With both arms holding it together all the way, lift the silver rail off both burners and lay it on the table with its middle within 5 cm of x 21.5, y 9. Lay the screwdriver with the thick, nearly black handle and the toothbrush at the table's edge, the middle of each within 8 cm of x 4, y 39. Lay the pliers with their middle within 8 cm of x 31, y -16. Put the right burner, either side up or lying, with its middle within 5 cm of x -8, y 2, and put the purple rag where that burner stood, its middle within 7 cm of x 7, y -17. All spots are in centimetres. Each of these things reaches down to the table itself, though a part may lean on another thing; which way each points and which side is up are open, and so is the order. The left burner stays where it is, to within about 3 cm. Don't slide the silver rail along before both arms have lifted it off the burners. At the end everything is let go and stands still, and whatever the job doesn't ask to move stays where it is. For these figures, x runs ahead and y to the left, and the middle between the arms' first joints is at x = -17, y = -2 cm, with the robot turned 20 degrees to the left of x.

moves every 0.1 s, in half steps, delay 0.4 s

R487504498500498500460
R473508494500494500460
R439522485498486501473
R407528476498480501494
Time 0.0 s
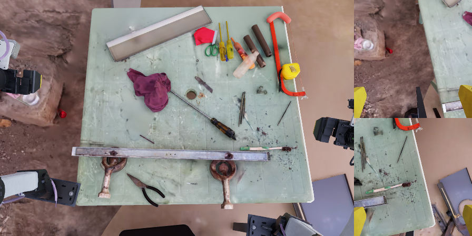C571 R609688310503588547598505483095 L389687349511588547598497482094

R376538469496474501500
R363546469494474500500
R362552471492476500500
R367554474492480500500
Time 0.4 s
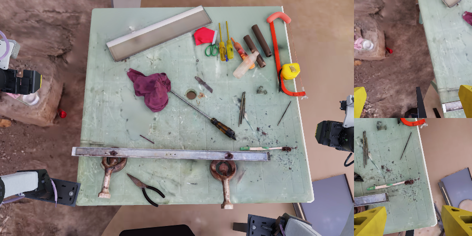C571 R601692308499590544600505492051 L389687349511588547598497482094

R369554475492484500500
R367554476494484500500
R361558476493482498500
R358564479491482497500
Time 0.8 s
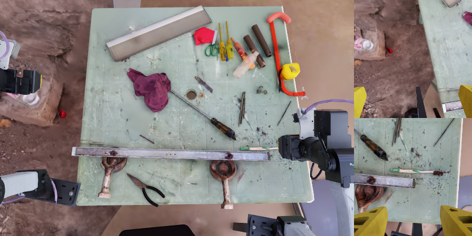C571 R575701303489592538599505515051 L389687349511588547598497482094

R354566480493482496500
R352562481493482498500
R349560479495480497500
R347558480495478497500
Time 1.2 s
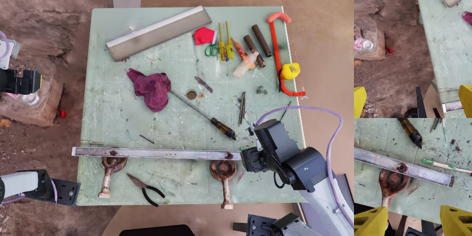C571 R550711296484594529594505534051 L389687349511588547598497482094

R340550482498474499500
R336542483499472502500
R335542479499470502500
R335546475496470499500
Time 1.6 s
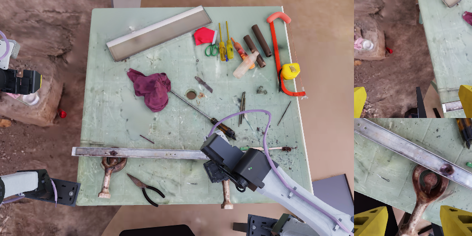C571 R525724290486597519587503549051 L389687349511588547598497482094

R336550471493468498500
R339552468493466496500
R364548466492466494500
R387542466493468492500
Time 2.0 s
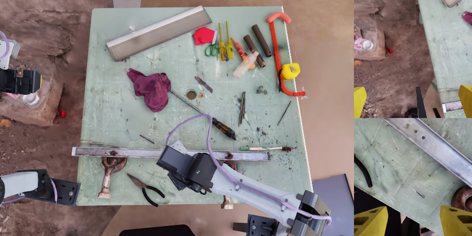C571 R498733286484598515577503563051 L389687349511588547598497482094

R433528472493476490500
R464520478495482489500
R497510482495490489500
R509506487496494489500
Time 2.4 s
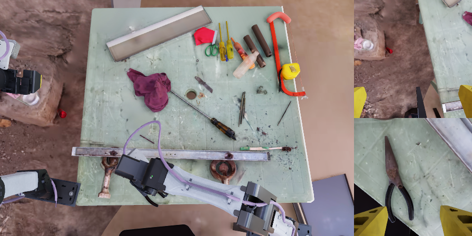C571 R471742283481598510566505575051 L389687349511588547598497482094

R510506486495496491500
R507506488496496493500
R507508488496496493500
R507508489498496492500
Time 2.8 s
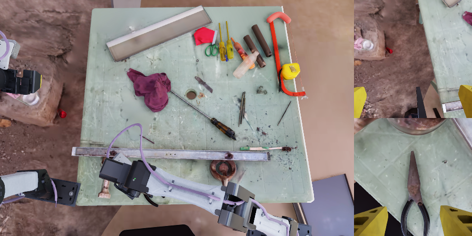C571 R465744281482598508562505579051 L389687349511588547598497482094

R507508489498496492500
R505508490498496492500
R505508490498496492500
R505508490498496494500
R505508490498496494500
R505508490498496494500
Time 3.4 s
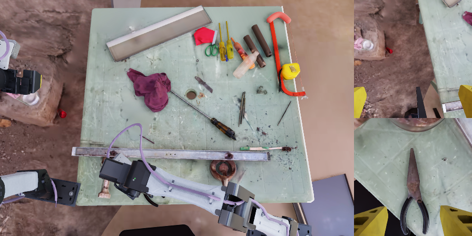C571 R466744281482598507561505579051 L389687349511588547598497482094

R507508489498496492500
R507508489498498492500
R507508489498498492500
R505508490498498494500
R505508490498498494500
R505508490498498494500
R507508489498498492500
R507508489498498492500
R505508490498498494500
R504506493
R505506494
R505506494
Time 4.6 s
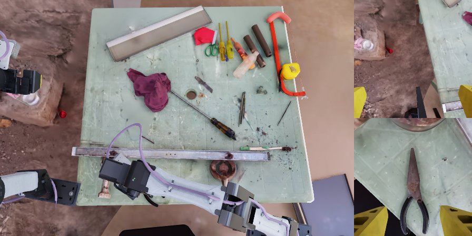C571 R466744281483598507561505579051 L389687349511588547598497482094

R505506494
R504516493
R506526492497496497500
R504558493496496495500
R503584495496496495500
R494586500
R490582501
R488562502
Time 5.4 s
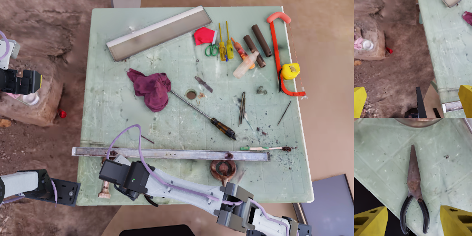C571 R467747280485599506560504580051 L389687349511588547598497482094

R490544501
R494536502
R500536500499498496500
R507542496498498492500
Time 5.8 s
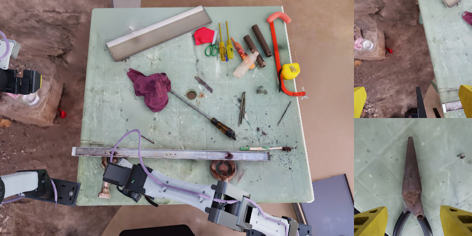C571 R467759280487599505560503580051 L389687349511588547598497482094

R510544497497498490500
R513550494495500489500
R515558493494500487500
R515558495494500487460
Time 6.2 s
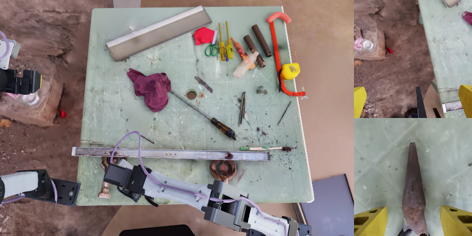C571 R466762280486599506560504580051 L389687349511588547598497482094

R515558493495500489460
R517556493494498487466
R519554492494498487478
R517554493494498487478
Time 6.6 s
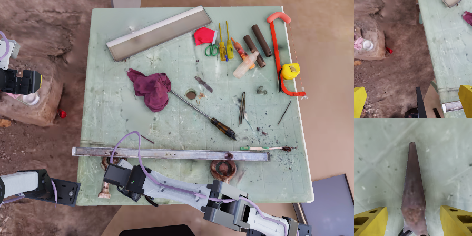C571 R466762280486599506560504580034 L389687349511588547598497482094

R517554493494498487478
R515546493495500489490
R513536494495498491490
R513538494495498491490
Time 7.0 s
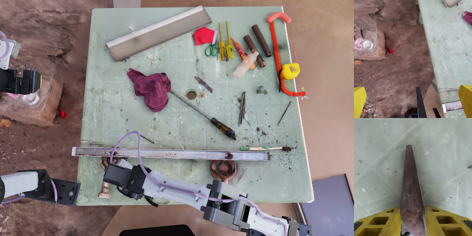C571 R466762280486599506560503580023 L389687349511588547598497482094

R513538494495498491490
R513538494495500491490
R513538494495498491490
R513538494495498491490
R513538494495498491490
R513538494495500491490
R513538494495498491490
R513538494495498491490
R513538494495498491490
R507502496497498497490 L512504498501506502464
R503466497499500502490 L525508499502510501464
R508422500499500504490 L559520495506524505480
R510374505500500508490 L589526491508536506500
R546338526501504510490 L622534490512550507500
R577312547504506513490 L639536495517556507500
R622340571503510510490 L649544501519560507500
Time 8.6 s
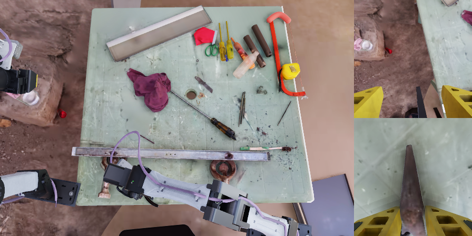C571 R466762280487599506560503580023 L393690349513588546597498477059

R654392587503512503490 L650546506523560506500
R672454590499514496490 L652548512524560503500
R669488586498512494490 L658552517522562504500
R659492587499508498490 L663554519523564501500
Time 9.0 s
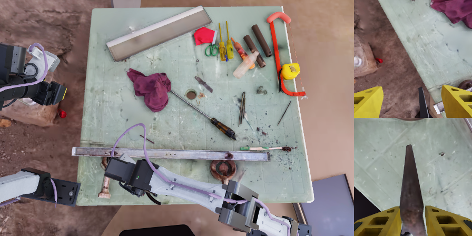C571 R473740285481598508561506579022 L417698346525588541585501447059

R649482590504508505490 L666552516523566499500
R645472592507506508490 L666550510524568497500
R645472592509506508490 L671544506525570492500
R644474588508504506490 L675546503524572490500
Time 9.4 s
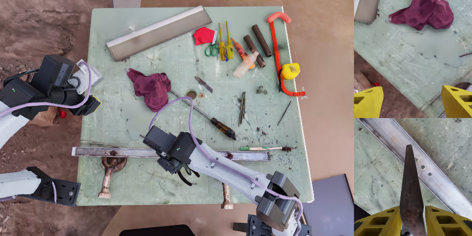C571 R500738299488599507570503572023 L440707345535586537564507424059

R645480585507502504490 L678544500522574489500
R646484581506502505490 L680536499523576485500
R645488579503500503490 L684526500523578480500
R645498579501500504490 L685522496523578478500
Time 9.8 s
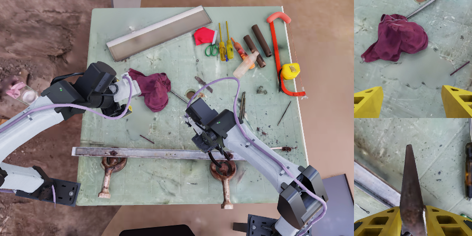C571 R529737317489599509578503563023 L469720344546584528530515406059

R642508582501500502490 L686526491521580479500
R635534584501500502490 L682532486517580480500
R629554580501500502490 L676538482515582481500
R597580562 L654536478511576482500
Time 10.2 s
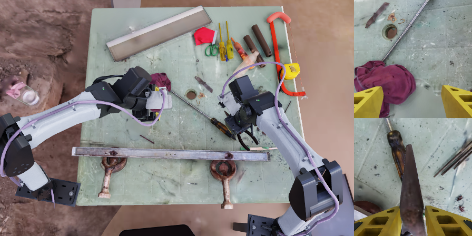C571 R555737331490599510582502556023 L496730344556582515495521402059

R566596553506496505490 L629536471509570487500
R530584535506494505490 L590530466502556493500
R504572520506492505490 L563526466499544496500
R493546512506494505490 L529522466494532502500
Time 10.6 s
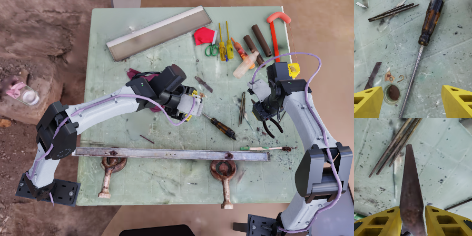C571 R579747343491599508586503551023 L526737344566575500463532413059

R495528512506496505490 L512520469493522504500
R496522507 L500520473491516505500
R496526499497498505490 L496518474491510505500
R495532491493498504490 L499516477493508504500
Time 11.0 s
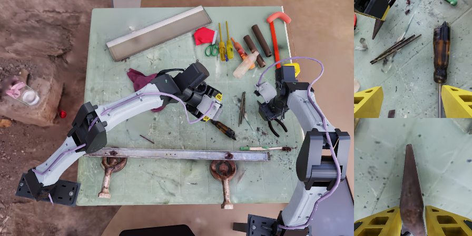C571 R583760346491599508585503553023 L541739343569572489447539425059

R496538487489500504490 L500516479492508502500
R496536487489500504490 L500516479492506502500
R495536485489500504490 L500514481492506502500
R497536484489500504490 L500516481492506502500
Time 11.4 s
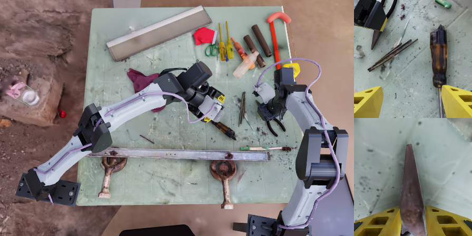C571 R583762348491599511585502553023 L541740342568572486444538427059

R497536484489500504490 L501514483492506502500
R497536484489500504490 L501514483492506502500
R497536484489500504490 L501514483494506502500
R495536485489500504490 L501514483494506502500
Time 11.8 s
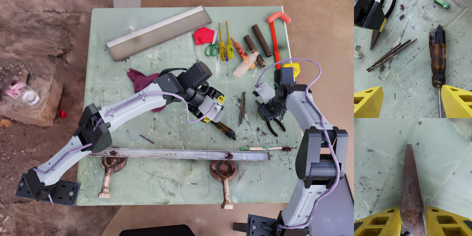C571 R583762348491599511585502553023 L540740341567572485443538427059

R497536484489500504490 L501514483494506502500
R497536484489500504490 L501514483494506502500
R497536484489500504490 L501514483492506502500
R495536485489500504490 L501514483492504502500
R497536484489500504490 L501514483492504502500
R497536484489500504490 L501514483494504502500
R497536484489500504490 L501514483494506502500
R497536484489500504490 L501514483494506502500
R497536484489500504490 L501512483494504502500
R497536484489500504490 L503512482494504502500
R497536484489500505490 L501512483494504502500
R495536485491500505490 L501512483494504502500
R495536485490500503490 L501512483494504502500
R495536483489500504490 L502512485494504502500
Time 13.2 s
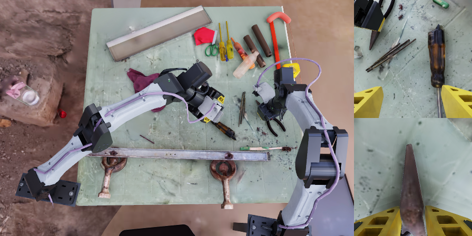C571 R583762348491599510585502553023 L540740341567573485443537427059

R497536484490500503490 L502512485494504502500
R497536484489500504490 L502512485494504502500
R497536484489500505490 L504510484494506502500
R497536484490500503490 L504510484494504502500
R490518488495498504518 L508520479494506500500
R484500495499496504518 L513530475494506500500
R486500494499496504516 L523560466494506500500
R484502490497496505500 L533584458494506500500
R489488491 L533598457494506502500
R491472490 L530596462494502502500
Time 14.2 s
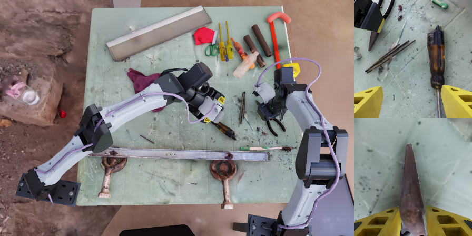C571 R583762349491599512585501553038 L541741340567573484442537427059

R499432482504502505500 L522572477
R507390475508508506500 L517546488
R530358453515522508500 L512538498
R547350429517534509500 L504544501497496503500
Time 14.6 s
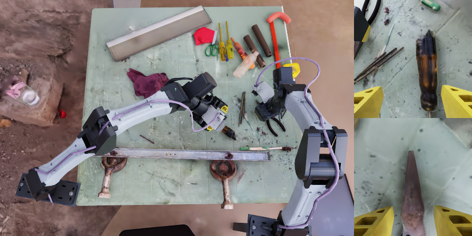C571 R582762348491599511584502554039 L545753334565573480439536429059

R568368402514546512500 L499554496494498506500
R574390387510552514500 L496556495494498508500
R571404384509554514500 L494564494493498511500
R568408387510554514500 L489576493491498513500
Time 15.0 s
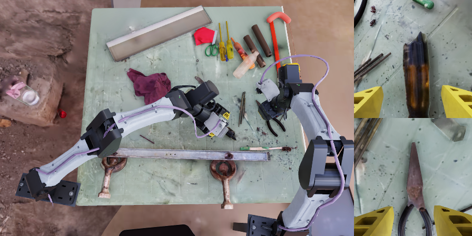C571 R585744345490598520587499549039 L547757332566572480439536429059

R557418401510548512500 L487578491492498515460
R548432412507542510500 L483580493492498515460
R528458433503530510500 L483578493494496514460
R516478449499522511500 L484576495495496516472
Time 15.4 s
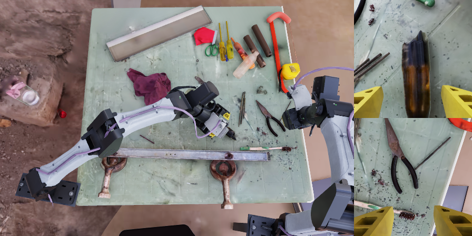C571 R600727329494595530597499524039 L548758333567571480440537429059

R503492468497512509500 L486554496495496512472
R495498478499508509500 L489530497497496509472
R493496485500504506500 L489532497497496509490
R493496490502504506500 L489532497497496511490
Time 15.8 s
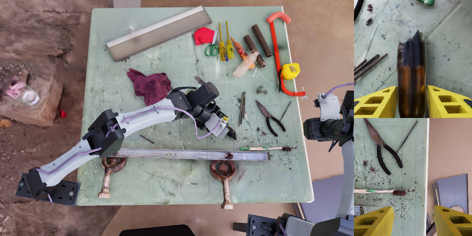C571 R608717319498594535600500505039 L548759332568571479440537429029

R495494489502504506500 L489532497497496511490
R495494489502504506500 L489532497497496511490
R495494489 L489532497497496509490
R495494491 L489532497497496509490
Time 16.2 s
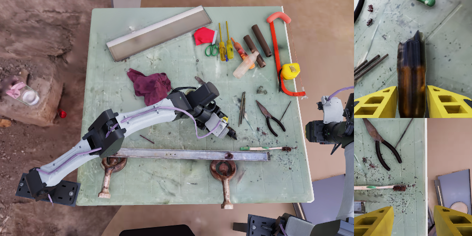C571 R609717318497594534600502503039 L548759332568571479440537429029

R495494491 L489532497497496509490
R495496491 L489532497497496509490
R496496493 L489532497497496509490
R496496493 L489532497499496509490
R498496492 L488530495499498509490
R496496493 L488530495499498509490
R498496494 L488530495497498509490
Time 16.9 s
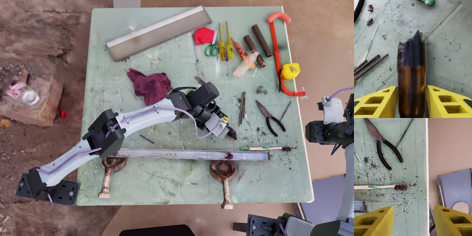C571 R608717318497594534600502503039 L548759332568571479440537429029

R496496495 L488530495497498509490
R496496495 L488530495497498509490
R496496495 L488530495497498509490
R496496495 L488530495497498509490
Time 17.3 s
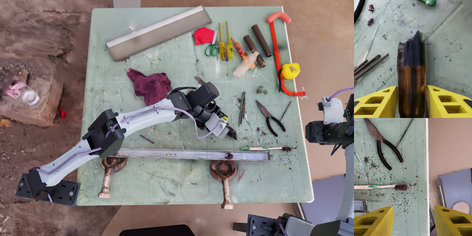C571 R608717317497594534600503502039 L548759332568570479440537429029

R498496494 L488530495497498509490
R498496494 L488530495497498509490
R498496494 L488530495497498509490
R499498496 L488530495497498509490
L488530495499498509490
L488530495499498509490
L488530495499498509490
L494506494499498509490
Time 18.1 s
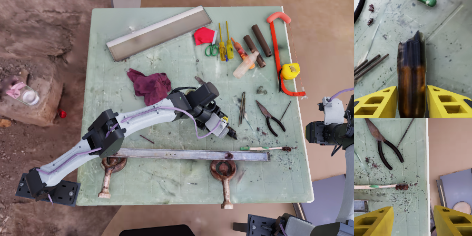C571 R608717317496594534600503502039 L548759332568570479440537429029

L498482492500498506490
L498432488501500502490
L497386484503500497490
L478330484502498493490
L462274485505496488490
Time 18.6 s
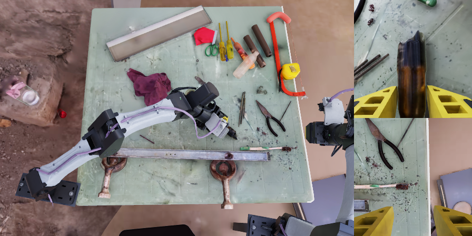C571 R608717317496594534600504502039 L548759332567571480441536428029

L439268500503482482490
L426278518503470476490
L405334546499450477490
L400386577499434477490
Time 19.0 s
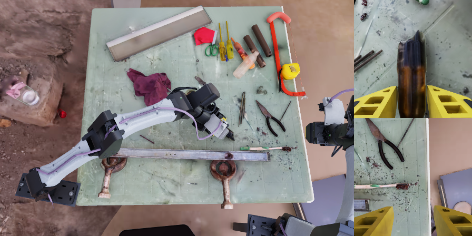C571 R608716317496594534600504502039 L544757331562576481439530426029

L387424603498420480490
L382434613497410478490
R485504498498492499527 L383422615500406473490
R470508497496484499527 L385408615503404468490
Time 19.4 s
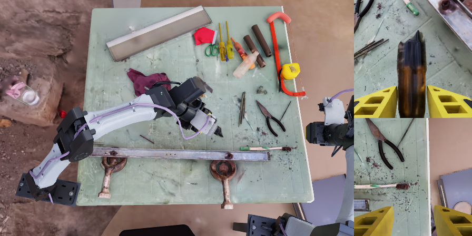C571 R608716317496594534600504502039 L525739331561579490454525415029

R428518491487464498515 L388404614505406463490
R393526487482444497500 L386408612508406464490
R356536479475424493500 L381418610506406465490
R341544471471414488500 L378424606507406467490
